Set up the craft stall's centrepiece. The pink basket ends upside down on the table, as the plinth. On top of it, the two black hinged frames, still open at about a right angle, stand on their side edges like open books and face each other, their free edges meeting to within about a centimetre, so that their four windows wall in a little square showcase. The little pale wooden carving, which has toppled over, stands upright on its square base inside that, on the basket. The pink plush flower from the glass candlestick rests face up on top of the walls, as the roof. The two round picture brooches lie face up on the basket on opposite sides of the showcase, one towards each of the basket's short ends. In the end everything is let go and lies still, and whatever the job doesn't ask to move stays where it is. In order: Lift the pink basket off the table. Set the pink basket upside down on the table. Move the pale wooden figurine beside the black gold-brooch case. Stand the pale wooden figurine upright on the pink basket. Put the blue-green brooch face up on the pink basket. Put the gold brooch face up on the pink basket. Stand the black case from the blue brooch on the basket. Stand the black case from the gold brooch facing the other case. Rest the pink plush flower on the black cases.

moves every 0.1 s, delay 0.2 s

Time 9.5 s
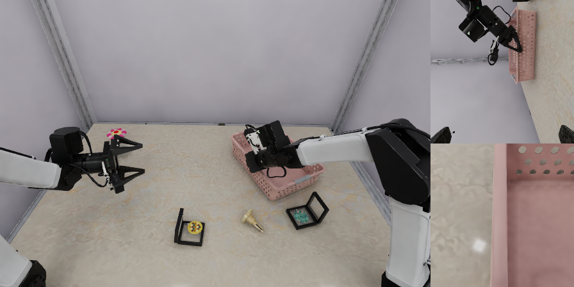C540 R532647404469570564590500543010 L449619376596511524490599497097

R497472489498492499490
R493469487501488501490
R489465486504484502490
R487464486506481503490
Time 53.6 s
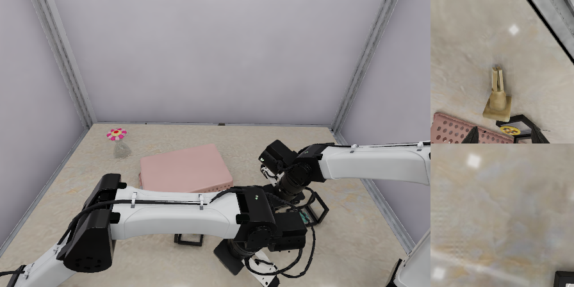C540 R546650359491595529595499532041 L513645321493595530430517431047

L501490506506502500500
L501489508506501500500
L501489508505501500500
L501489508505501500500
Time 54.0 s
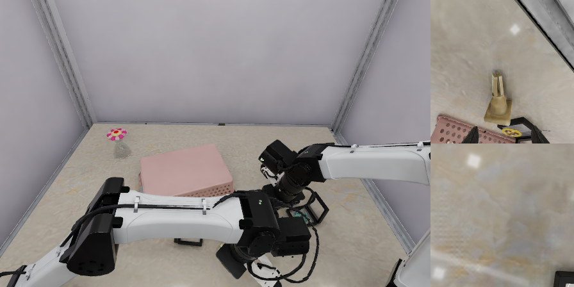C540 R546650359491595529595499532041 L514646320494595530429517432047

L501490506505501500500
L500493505503500500500
L499497503
hold
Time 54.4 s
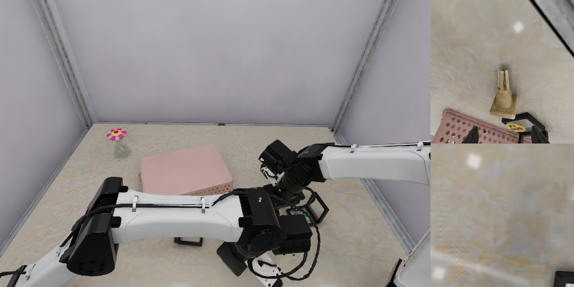C540 R546650359491595529595499532041 L515644321494594534428520433047

hold
hold
hold
L504506498493502498500
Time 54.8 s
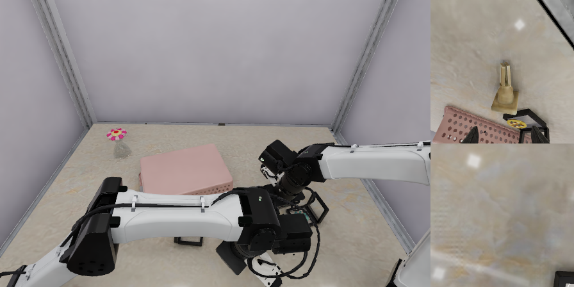C540 R546650359491595529595499532041 L514643322494593535428520433047

L507510497487503496500
L508515499481503495500
L507519500476503494500
L503525508474500494500
L499530511474499495500
